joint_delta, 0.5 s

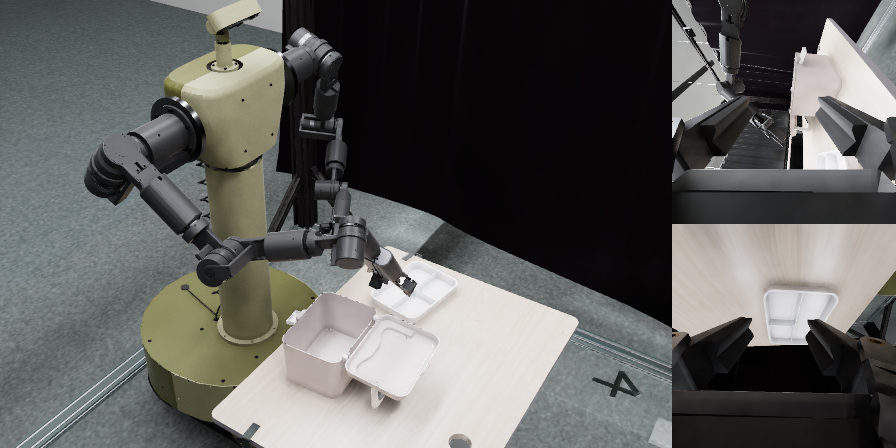R joints -39 94 70 -56 43 90 121, 526 -9 138, 6 55 -83, -99 12 1, 57. L joints -67 -69 146 -103 8 -21 86, 312 31 137, 49 -87 7, -3 -10 -99, 69. Camera 1208 -1302 1319, -46 69 -56, 83 56 0

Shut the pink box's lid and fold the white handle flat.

R577365564526570613382502 L506490491502531502471501
